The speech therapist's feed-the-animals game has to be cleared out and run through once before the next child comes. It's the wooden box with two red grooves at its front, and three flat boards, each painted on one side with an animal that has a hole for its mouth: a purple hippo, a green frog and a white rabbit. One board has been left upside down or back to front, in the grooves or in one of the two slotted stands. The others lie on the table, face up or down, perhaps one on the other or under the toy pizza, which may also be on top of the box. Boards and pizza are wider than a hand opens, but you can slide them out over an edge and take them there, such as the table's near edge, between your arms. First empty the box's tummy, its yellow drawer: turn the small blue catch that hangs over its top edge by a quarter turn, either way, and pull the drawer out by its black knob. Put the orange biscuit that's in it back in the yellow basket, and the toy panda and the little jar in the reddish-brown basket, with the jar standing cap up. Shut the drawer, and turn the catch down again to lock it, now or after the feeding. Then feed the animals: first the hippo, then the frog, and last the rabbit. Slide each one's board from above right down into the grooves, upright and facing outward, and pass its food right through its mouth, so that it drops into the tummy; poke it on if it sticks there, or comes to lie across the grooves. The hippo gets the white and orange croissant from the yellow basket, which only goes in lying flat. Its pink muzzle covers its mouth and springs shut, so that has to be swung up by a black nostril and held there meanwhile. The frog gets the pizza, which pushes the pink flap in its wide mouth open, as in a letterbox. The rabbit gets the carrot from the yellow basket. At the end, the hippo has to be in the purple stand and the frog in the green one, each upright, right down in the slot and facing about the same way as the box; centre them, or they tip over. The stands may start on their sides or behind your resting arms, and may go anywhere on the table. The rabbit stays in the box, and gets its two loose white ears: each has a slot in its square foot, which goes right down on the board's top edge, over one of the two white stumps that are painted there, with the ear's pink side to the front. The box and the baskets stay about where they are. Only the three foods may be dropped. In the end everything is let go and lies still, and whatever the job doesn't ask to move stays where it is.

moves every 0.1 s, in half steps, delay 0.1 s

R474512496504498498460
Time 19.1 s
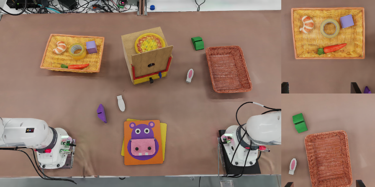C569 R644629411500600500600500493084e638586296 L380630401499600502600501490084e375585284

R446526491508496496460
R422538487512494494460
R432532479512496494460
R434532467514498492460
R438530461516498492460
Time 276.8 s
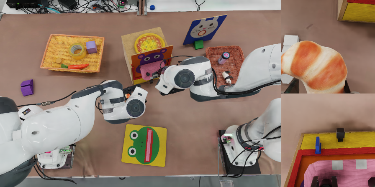C569 R526707361487585552404501473019e621586287 L490737324492593536594495534060e419599256

R498482506 L578538499506494504490
R498482506496500500490 L582542499506494504490e574576461
R498480506 L584544499506494502490e574578465
R498480506496500500490 L586542497504496502490
R498480506 L582542497
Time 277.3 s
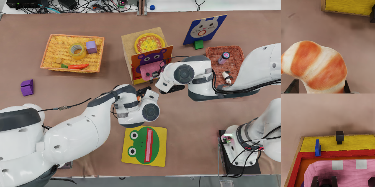C569 R526707361487587548404501473019e621586287 L504740322490592538593494537060e428607253

R498480506 L560538501
R498478506496500500490 L538532502
R498476506492500498490 L522526500
R498474506488500498490 L514522496
R498472504488500496490 L510522494
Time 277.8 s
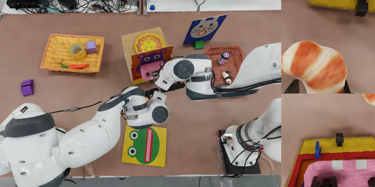C569 R526707361488590543404500473019e621586287 L510742323490591540593494536060e433612251

R498472506488500496490 L510522494
R498472506488500496490 L510520496
R496472506488500496490 L508514500
R496472508488500496490 L506508502
R496472508486500494490
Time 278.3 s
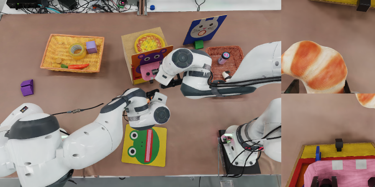C569 R527706360490593534404500473019e621586287 L512745322489591539592495538060e435614251

R496472510486500494490
R496472510484500494490 L498494500
R496474510482500494490 L498494498
R494476512480502492490 L496496498
R494480512478502490490 L496496496
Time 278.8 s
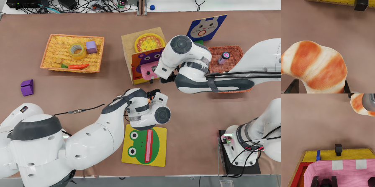C569 R527702360492597521404499472019e621586287 L512746323489591540593495537060e435615250

R492482514476502490490 L496496496
R492486514474502488490 L496496496
R492490516474500488490 L496496496
R492490518474500488490 L496496496
R492492520474500488490 L496496496
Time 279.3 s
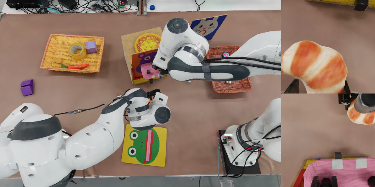C569 R527698360497600505404498472019e618587289 L512746323489591540593495537060e435615250

R490492520474502488490 L496496496
R490496518482502490490 L496496498
R492500518490502492490 L496496498
R492504516496500494490 L496498498
R492504516 L494500500
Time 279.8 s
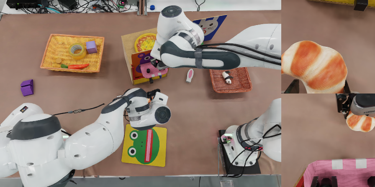C569 R527697360501600494404499473019e613589292 L512745322489591539593495537060e435615251

R494504516 L494500500
R494504516 L494502500
R496502516
R496502516
R496502516
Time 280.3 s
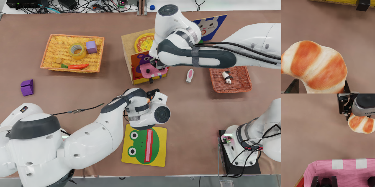C569 R526697360503600492404501472019e611590293 L511745322489591539593496537060e435614251

R496502516
R496502516
R496502516
R496502516
R496502516
R496502516
R496502516
R496502516
R496502516 L502514502502498500490
R496502516 L502526502
R496502516 L504534502
R496504516 L506540502
R496502516 L508542506
R496504516 L508544508
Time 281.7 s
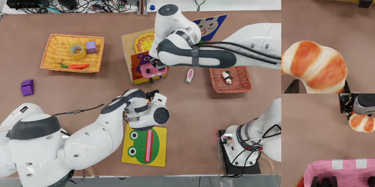C569 R526697360503600492404501472019e611590293 L511747321489592539593496536060e435615250

R496504516 L510544512
R496504516 L510544512
R496504516 L510544510
R496504516 L512540510
R496504516 L512534510
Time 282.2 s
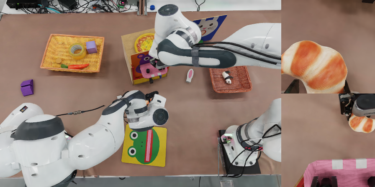C569 R526697360503600492404501472019e611590293 L510751321489591539593496536060e436617250

R496504516 L514528510
R496504516 L514524510
R496504516 L514524510
R496504516 L514524510
R496504516 L514522510
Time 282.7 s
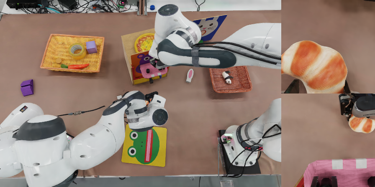C569 R526697360503600492404501472019e611590293 L510752322489592539593496537060e437618250

R496504516 L516516508
R496504516 L514508504
R496504516 L510502500
R496504516 L504498498
R496504516 L498494496
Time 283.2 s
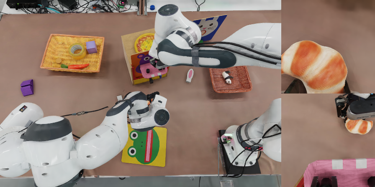C569 R526697360503600492404501472019e611590293 L512755323489591540593495537060e440621250

R496504516 L494494498
R496504516 L494494498
R496504516 L494494498
R496504516 L494494498
R496504516 L494494498
R496504516 L494494498
R496504516 L494494498
R496504516 L494494496
R496504516 L494496496
R496504516 L496496496
R496504516 L496496496500500500523
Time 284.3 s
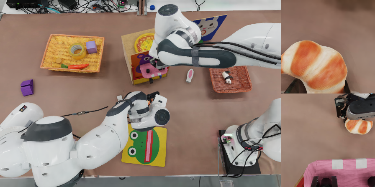C569 R526697360503600492404501472019e611590293 L512755323488591540592495538060e440621250

R496504516 L496498496500502500523
R496504516 L496498498500502500523
R496504516 L494500498500502500518
R496504516 L494500498500502500507
R496504516 L496500498
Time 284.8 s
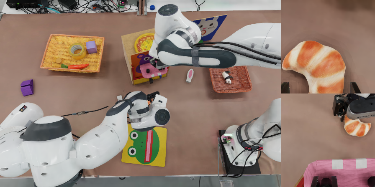C569 R526697360503600492404501472019e611590293 L512754323488591539592496538083e439620250

R496504516
R496504516
R496504516
R496504516 L502500504
R496504516 L502500504
R496504516 L502500504
R496504516
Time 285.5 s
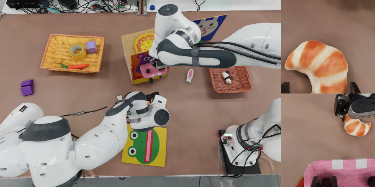C569 R526697360503600492404501472019e611590293 L512754322488591539592495538083e439620250

R496504516
R496504516
R496504516
R496504516 L506488490514498508500
R496504516 L510478480530496516500
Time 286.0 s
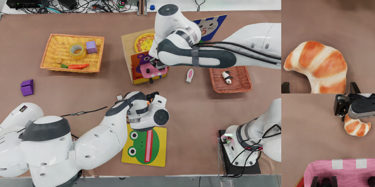C569 R526697360503600492404501472019e611590293 L512754322489591540593495537083e438621248

R496504516 L514468468542492523500
R496504516 L524466464552490525500
R496504516 L534474472558492525500
R496504516 L538484484562492525500
R496504516 L538496496562492525500
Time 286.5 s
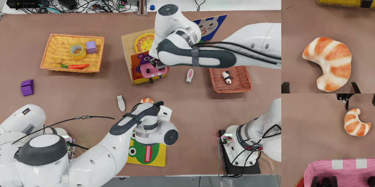C569 R526697360503600492404501472019e611590293 L511746313475578558592501539083e437627237

R496504516 L536502502562492525500
R496504516 L534508510548494517500
R496504516 L532512510546496517500
R496504516 L528512508546494517500e528638480
R496504516 L524510506544494517500e524628486
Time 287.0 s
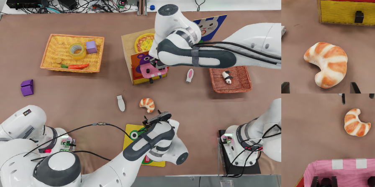C569 R526697360503600492404501472019e611590293 L514746311464557574591502542083e440644229

R496504516 L526512502546496517500
R496504516 L526518498548496517500
R496504516 L524520498544496517500
R496504516 L522520504534498510500
R496504516 L520520508522500506500
